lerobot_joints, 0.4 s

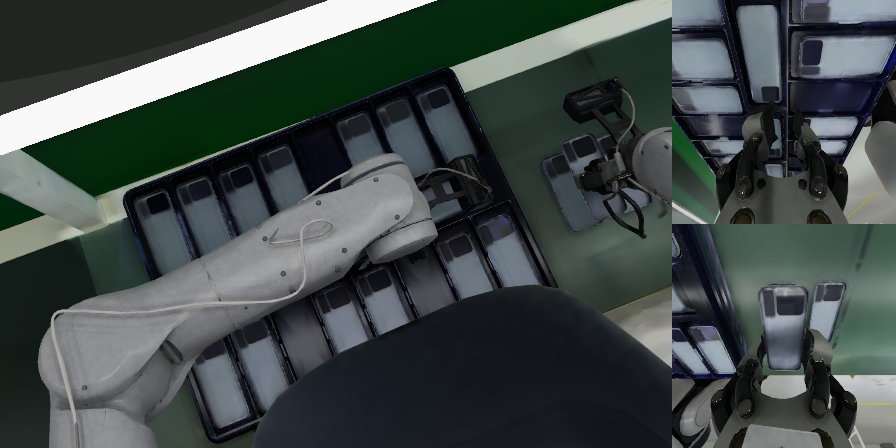R joints -109 35 68 -119 33 14 16, 292 -428 93, 21 0 -98, 0 -100 0, 52. L joints 15 -91 0 -81 25 -6 -72, 310 -140 100, 0 -22 -97, -100 -3 1, 21. Camera 193 19 1003, 18 -7 -98, -37 -93 0
{"right_j1.pos": -109.0, "right_j2.pos": 34.7, "right_j3.pos": 68.2, "right_j4.pos": -118.6, "right_j5.pos": 33.1, "right_j6.pos": 13.7, "right_j7.pos": 16.1, "right_grip.pos": 43, "left_j1.pos": 15.4, "left_j2.pos": -91.1, "left_j3.pos": -0.2, "left_j4.pos": -81.4, "left_j5.pos": 24.6, "left_j6.pos": -5.9, "left_j7.pos": -72.3, "left_grip.pos": 18}

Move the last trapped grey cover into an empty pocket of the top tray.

{"right_j1.pos": -107.7, "right_j2.pos": 35.4, "right_j3.pos": 68.5, "right_j4.pos": -121.7, "right_j5.pos": 34.3, "right_j6.pos": 16.1, "right_j7.pos": 15.8, "right_grip.pos": 32, "left_j1.pos": 11.4, "left_j2.pos": -81.4, "left_j3.pos": -1.7, "left_j4.pos": -92.2, "left_j5.pos": 21.0, "left_j6.pos": -3.6, "left_j7.pos": -72.8, "left_grip.pos": 18}
